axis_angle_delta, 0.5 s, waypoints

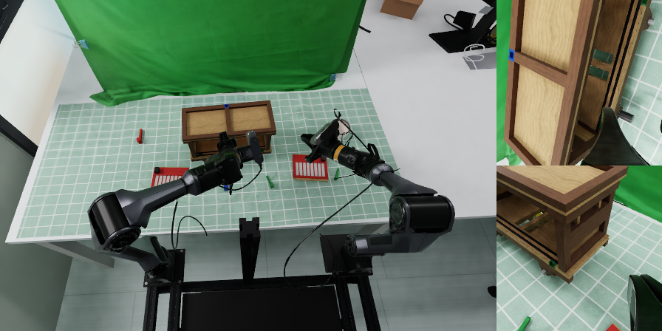R 345 -171 178, 69 59 -42, 67 -74 7, 0. L 283 72 207, 65 0 -76, -73 -25 -63, 39. Camera -170 45 951, 48 -3 -88, -5 -100 1

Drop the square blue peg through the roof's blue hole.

right position: 0.0 0.0 0.0; rotation: -0.17 0.86 0.48 0.1
left position: -3.7 -0.2 -4.3; rotation: 0.66 0.00 -0.75 36.2; gripper: 4.0
